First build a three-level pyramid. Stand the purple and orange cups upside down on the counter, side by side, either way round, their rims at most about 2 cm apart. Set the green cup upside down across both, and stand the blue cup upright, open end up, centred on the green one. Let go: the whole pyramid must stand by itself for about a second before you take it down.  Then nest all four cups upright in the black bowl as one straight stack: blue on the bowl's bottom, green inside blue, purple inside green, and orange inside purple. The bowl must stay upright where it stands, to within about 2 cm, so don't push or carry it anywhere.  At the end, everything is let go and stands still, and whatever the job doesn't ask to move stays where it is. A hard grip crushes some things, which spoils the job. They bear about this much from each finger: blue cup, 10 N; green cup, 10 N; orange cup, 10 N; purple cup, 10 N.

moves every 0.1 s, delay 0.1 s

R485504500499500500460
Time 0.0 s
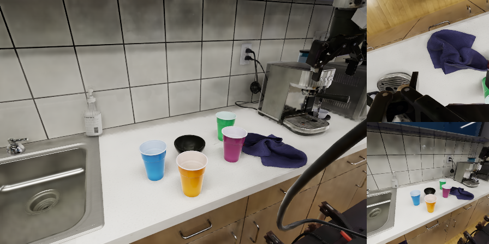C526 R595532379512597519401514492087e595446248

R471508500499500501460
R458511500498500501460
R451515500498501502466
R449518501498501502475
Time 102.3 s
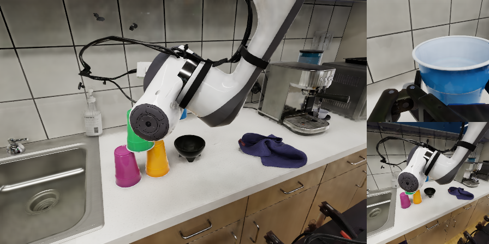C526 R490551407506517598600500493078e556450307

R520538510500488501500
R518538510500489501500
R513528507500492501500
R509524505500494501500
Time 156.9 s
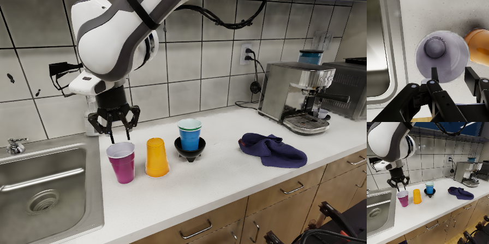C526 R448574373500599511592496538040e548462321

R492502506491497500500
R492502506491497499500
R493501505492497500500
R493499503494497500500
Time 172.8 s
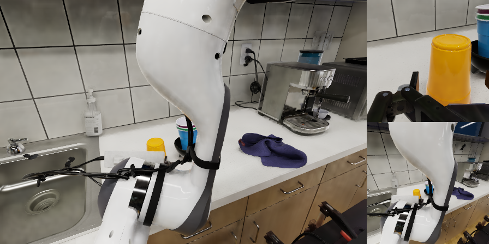C526 R470592377500515599600501500087e526476310

R505501498
R504501498
R502501499
hold
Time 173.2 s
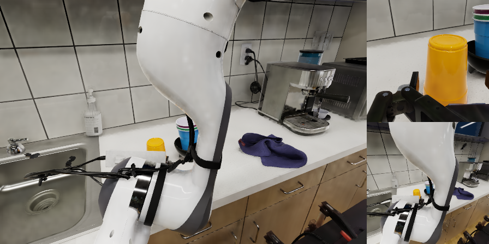C526 R471592376501515599600501499087e526475310

hold
hold
hold
R499499506
R499497512
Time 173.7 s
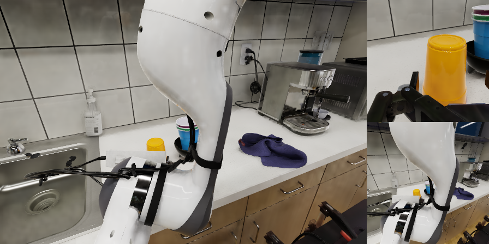C526 R471592376501515599600500499087e526475310

R500499523
R500501533
R498506540
R495510544
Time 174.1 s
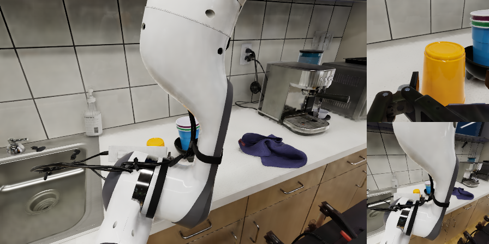C526 R473590381503514599600499497087e527474311

R494512540498498501500
R493514534498498501500
R492515524
R491515517
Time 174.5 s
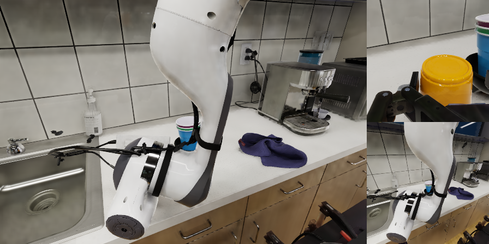C526 R474589391503514599600500497087e528475314

R491515511
R491514509
R492514508498498500481
R492514508499498500481
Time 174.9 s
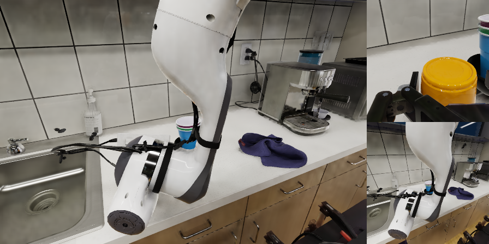C526 R473590393503515599600500497085e528475315

R493514508499498500484
R493514508499498500494
R494513507
R496509506
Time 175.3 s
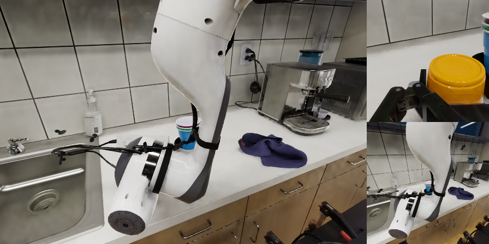C526 R472591394502515599600500498068e528476315

R498505503
hold
R499498498
R499497497
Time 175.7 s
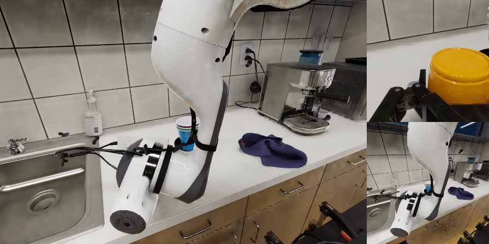C526 R471594395502516599600500498069e527478317

R500497497
R500501497
R500504498
R501507498
R501510498
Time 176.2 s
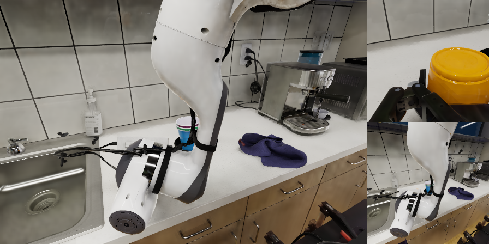C526 R471594395501516599600500499069e527479317

R501513499
R500513499
R499510500
R500508500
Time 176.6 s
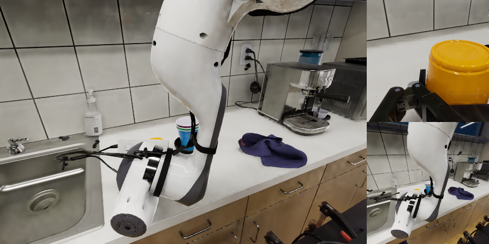C526 R471596395501516599600499499069e527480317

R500508500
R501508499
R501488499
R501468499
R498466505498503501500
R497467509495505500500
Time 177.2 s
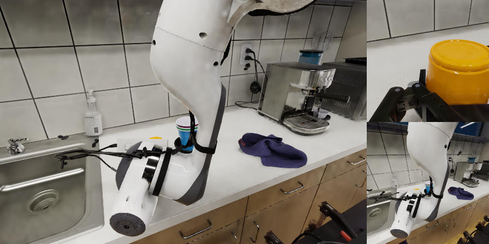C526 R470594395501516599600500499069e527479317

R499475511493507499500
R501483511493508499500
R502489509493508499500
R503493505494506499500
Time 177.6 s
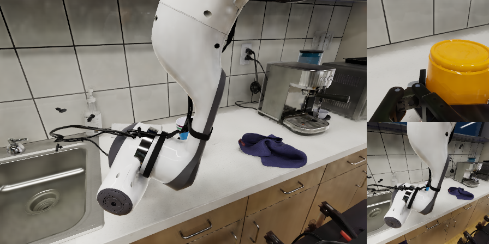C526 R468588399505520598600499495069e530476317

R504495502498510521500
R505495500501514543500
R506496498504517561500
R507497498505519570500
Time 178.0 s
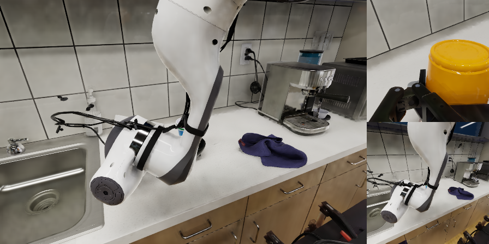C526 R467587400508523597597522487069e531475318

R507497498506520574500e503496500
R507496498507520575500e503496499
R506496498508520576500
R506495498508521577500
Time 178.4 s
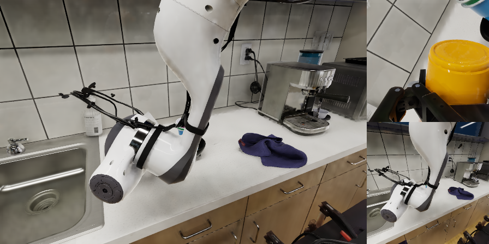C526 R467588400509524597555580475069e531475319

R506495498508521577500
R507495498509521577500
R507494499509521576500
R507494499510521576500
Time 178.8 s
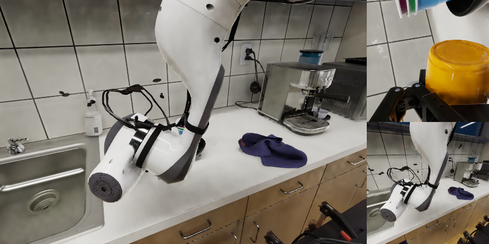C526 R467588400509526596479595477069e532475320

R507495499510521576500
R507495499511521576500
R508496498511521575500
R508496498511521575500
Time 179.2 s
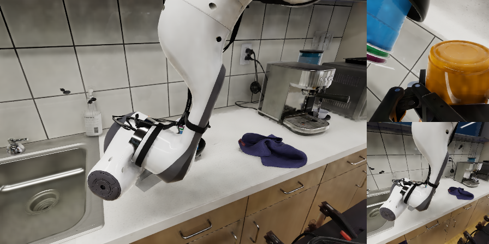C526 R467587400509526596416553493069e533475322

R507499499507515553500
R506501500504509531500
R506503502502505515500
R505503501501503507500
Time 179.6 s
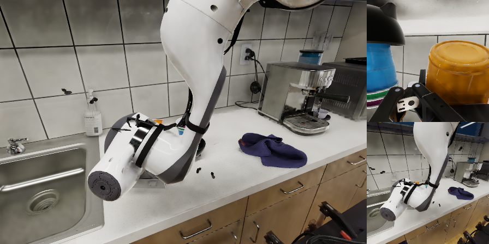C526 R467588400509526596400505508069e534476324

R504501501501502504500
R503500500
R503499500
R503499500
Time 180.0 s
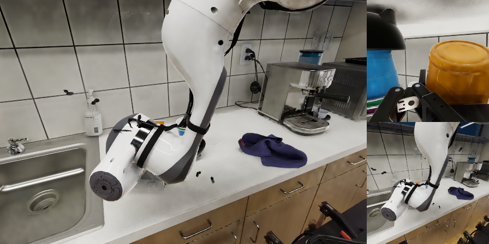C526 R468589401509527596400501509069e534477324

R503499500501501501509
R503498500501501501509
R503498500501501500507
R502498500
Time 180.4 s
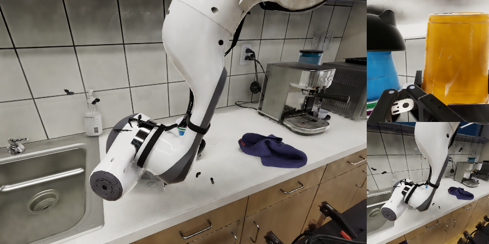C526 R468589401509527596400500510078e535477325

R502498499
R501499499
hold
hold
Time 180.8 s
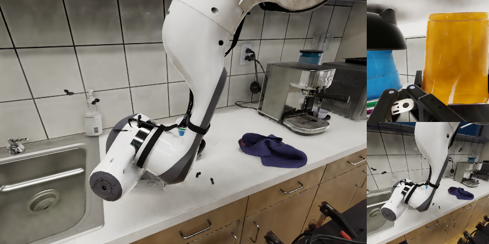C526 R468589401510526596401500510078e535477325

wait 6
R501507498
R501515497
R500517492
R499516488
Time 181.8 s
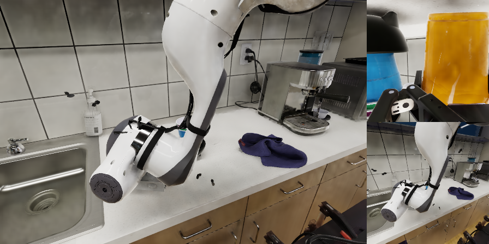C526 R469591400510527596401500511078e534478325

R496513485
R495510483
R495509485
R496511487
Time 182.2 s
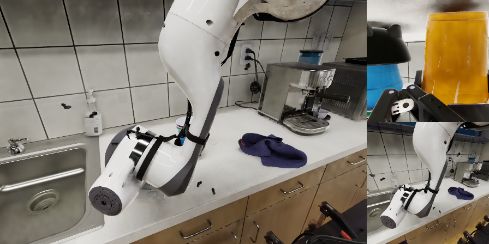C526 R469594397510526596401501510078e532480325

R499510491
R500507495e498506503
R500503498e500504503
hold
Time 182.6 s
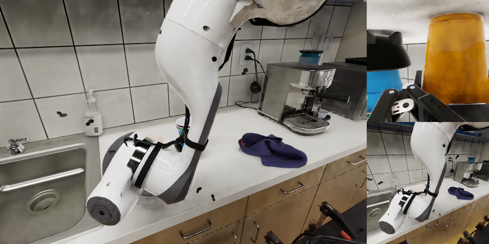C526 R468597394510526596400501510078e531481325

hold
R500501502
R500501502500500501509
R499501501500500501509
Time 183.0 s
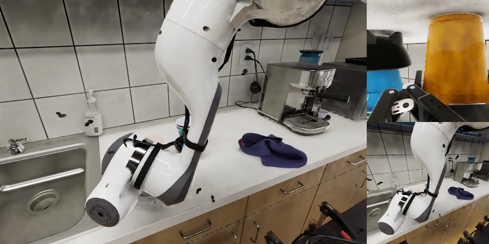C526 R468597393510526596401500510079e531482325

R499501500500500500507
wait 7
R499499489
R497498477
R496494463
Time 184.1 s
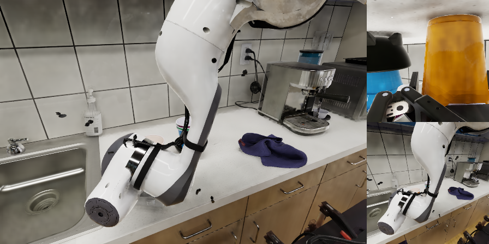C526 R468597393510526596401500510087e531482325

R498490453500500500500
R501488456
R507484464493496503500
R512480474487492505500
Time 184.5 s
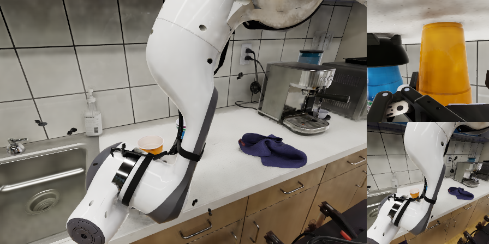C526 R464596382508527596400500509087e530481323

R519475481481491506500
R525472485477490507500
R528470485475492506500e565434485
R529469483474493504500e563439480
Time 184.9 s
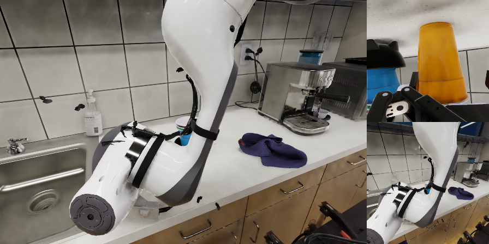C526 R464593377498542591400494501087e539471322

R527470483473495501500
R524470484473497500500
R519469488473498499460
R514469491474499499460
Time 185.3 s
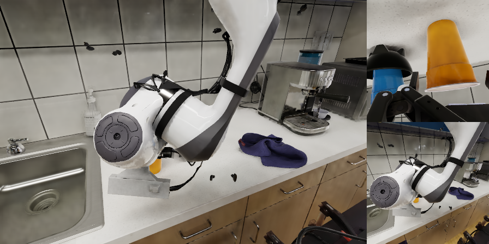C526 R469587374494565576400491500086e554458320

R510470497474500498460
R506472501474501498465
R500475506474501498475
R495477510475501499483
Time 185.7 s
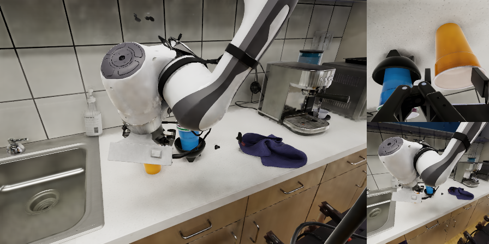C526 R473580374499583556400495505052e562453317

R491480513475501500493
R488484515474501500500
R487490516475501500500
R487496515477501500500
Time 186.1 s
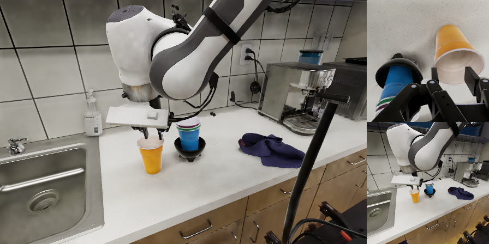C526 R472574379502594534400499508040e565453320

R486499513479501501500
R488501507485500501500
R489502505487500502500e497514518
R491503503488500502500
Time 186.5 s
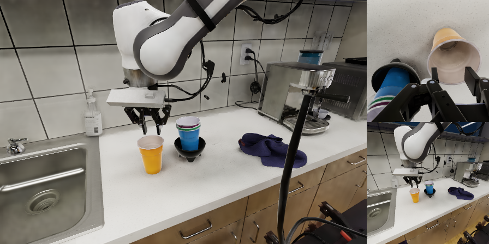C526 R470574383502599517400501509040e567458328

R493502503488501502500
R494502506488501501500
R495503507488501502500
R495502506491501501500
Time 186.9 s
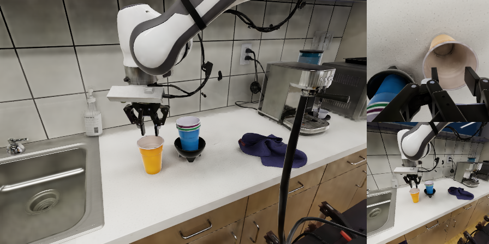C526 R468576384501600507400501510040e566462332

R496500504494500501500
R497498501496500501500
R498496499
R499495499
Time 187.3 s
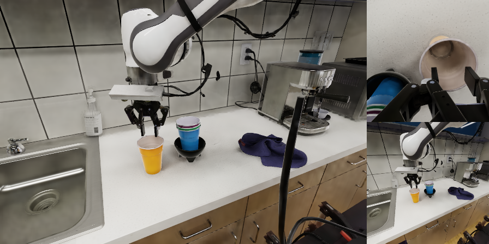C526 R467577385500600502401500510040e566465335

R499494499
R500495499
R500496500
R501497499
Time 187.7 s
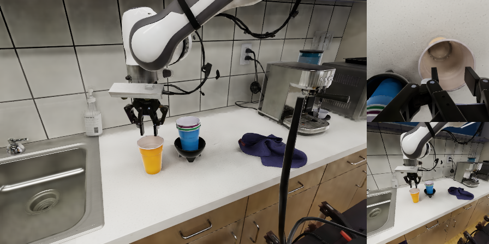C526 R467576385499600499401500510040e566465336

R501498500
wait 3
R502499500
R502499501
hold
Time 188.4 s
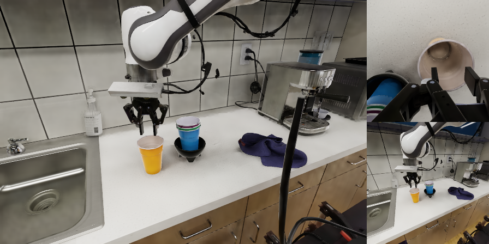C526 R467576385500600499401500510040e566465335

hold
hold
R501502500
hold
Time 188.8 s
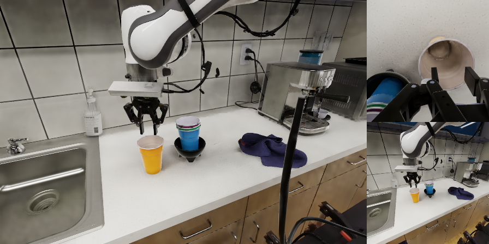C526 R467576385500600500401500510040e566465335

hold
hold
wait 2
R500514501
R500528503
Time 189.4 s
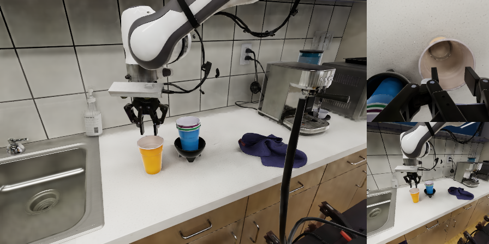C526 R467576385500600500401500510040e566465335

R499540503
R495549503
R492543503
R490534503
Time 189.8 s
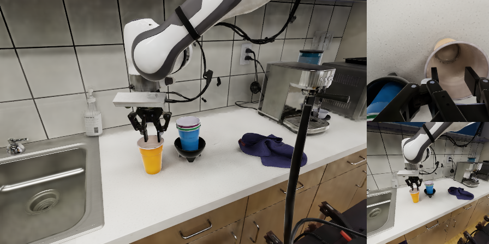C526 R470584385503600499401503510040e564467336

R489526503501501503510
R489521503502501503510
R489521503502501503507
R489522503501501503500
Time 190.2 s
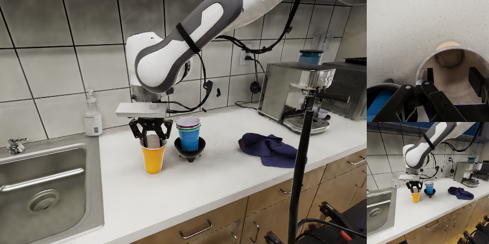C526 R470590385503600499401503510051e563470339

R489519503501501503500
R490516503
R491515503
R491514502
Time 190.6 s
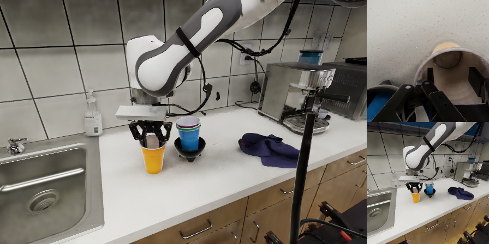C526 R469592386502600499400502510050e563471339

R492492503503501501500
R494471504505501500500
R500450505510501498500
R508433506515501495500e503459459
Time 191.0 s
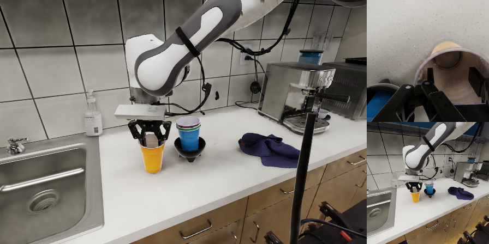C526 R468590386501600501401501510050e563469338

R517424506517501493500e506452450
R524422503517501492500
R530424502514501494500
R533428501511501495500
